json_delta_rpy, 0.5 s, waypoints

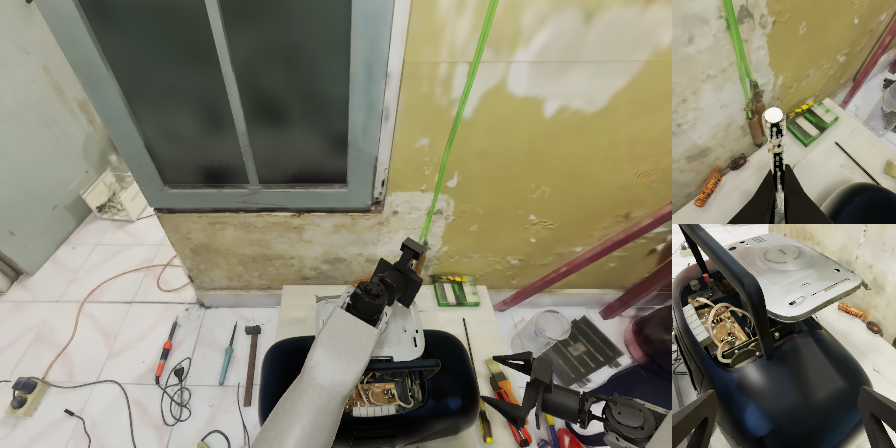R 364 -258 305, 46 78 -42, 86 -51 0, 87. L 583 -108 372, 66 -56 -50, -65 -76 -1, 5. Base. Camera 156 61 1035, 65 1 -76, 0 -100 -1

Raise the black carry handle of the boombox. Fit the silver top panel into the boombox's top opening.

{"right": {"position": {"x": -0.2, "y": 0.0, "z": -0.3}, "rotation": {"roll": 0.0, "pitch": 0.1, "yaw": -0.1}, "grip": 0.98}, "left": {"position": {"x": -46.4, "y": -0.7, "z": -5.8}, "rotation": {"roll": 1.5, "pitch": 0.5, "yaw": 0.6}, "grip": 0.01}}
